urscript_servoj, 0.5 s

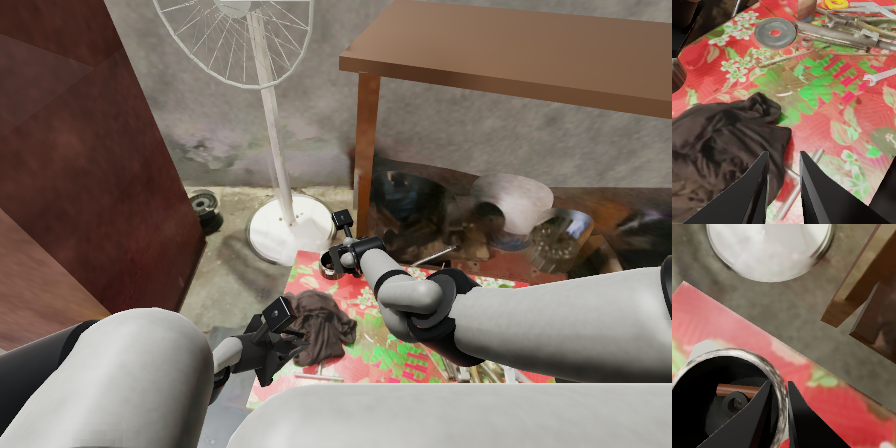R joints -10 -35 22 -42 -52 18 -10, 610 46 54, 59 23 -77, 37 -93 0, 10. L joints 24 82 -23 -131 24 -5 -15, 331 129 152, 41 -72 -55, -87 -50 0, 19. Torso joints 317. Base. Camera 64 62 745, 69 0 -72, 0 -100 0
servoj([-0.1688, -0.6181, 0.3886, -0.7333, -0.9076, 0.3228, -0.1714]) # right
rq_move(227) # right
servoj([0.4129, 1.4386, -0.3965, -2.2792, 0.4176, -0.0826, -0.2641]) # left
rq_move(202) # left
set_torso([0.317])
set_base([0.000, 0.000, 0.0000])

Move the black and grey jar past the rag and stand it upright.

servoj([-0.1740, -0.6176, 0.3889, -0.7377, -0.8994, 0.3211, -0.1728]) # right
rq_move(255) # right
servoj([0.3945, 1.5119, -0.3991, -2.3381, 0.4661, -0.0826, -0.2301]) # left
rq_move(200) # left
set_torso([0.301])
set_base([0.000, 0.000, 0.0001])
